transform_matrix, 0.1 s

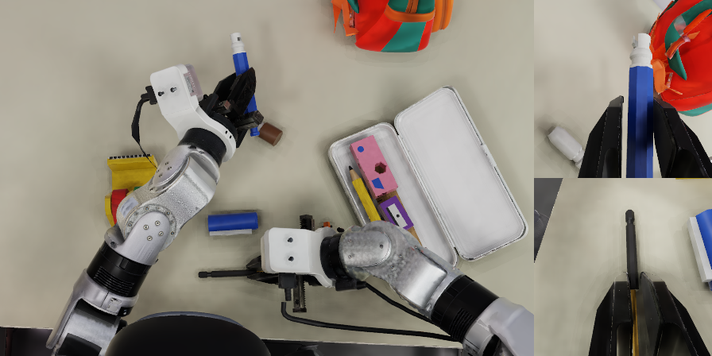R 207 -21 11, -8 82 -56, 99 10 0, 6. L 422 10 90, 90 -30 -32, -1 -75 67, 16. Camera 60 -42 913, 28 2 -96, 6 -100 0
right matrix: -0.059 0.995 -0.084 0.207 0.558 0.102 0.824 -0.021 0.828 0.002 -0.561 0.011; gripper: 0.006
left matrix: 0.435 -0.009 0.900 0.422 0.596 -0.746 -0.296 0.010 0.675 0.665 -0.320 0.090; gripper: 0.016

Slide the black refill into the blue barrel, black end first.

right gripper: 0.000
left matrix: 0.435 -0.009 0.900 0.422 0.596 -0.746 -0.296 0.010 0.675 0.665 -0.319 0.090; gripper: 0.000
